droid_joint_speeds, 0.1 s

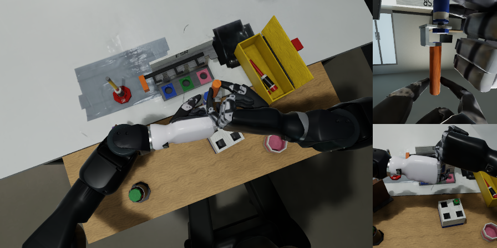R joints -76 -44 61 -28 -87 -6 19, 466 19 344, 96 26 -10, -26 96 -2, 16, tips 5 101 175, 6 137 191, -8 97 125, -27 96 127, -46 99 126. L joints -76 47 -76 6 99 -2 49, 463 27 238, 63 -55 -55, -65 -76 1, 39, tips 37 93 158, 40 155 167, 38 104 105, 57 107 99, 74 111 95. Camera 339 122 841, 15 -5 -99, -30 -95 0

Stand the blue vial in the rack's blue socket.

[0.00, 0.00, 0.00, 0.00, 0.00, 0.00, 0.00, 1.00, 0.000, 0.000, 0.000, 0.000, 0.000, 0.000, 0.000, 0.000, 0.000, 0.000, 0.000, 0.000, 0.000, 0.000, 0.000, 0.01, -0.02, 0.01, 0.05, 0.01, 0.01, 0.04, 0.57, 0.000, 0.000, 0.000, 0.000, 0.000, 0.000, 0.000, 0.000, 0.000, 0.000, 0.000, 0.000, 0.000, 0.000, 0.000]
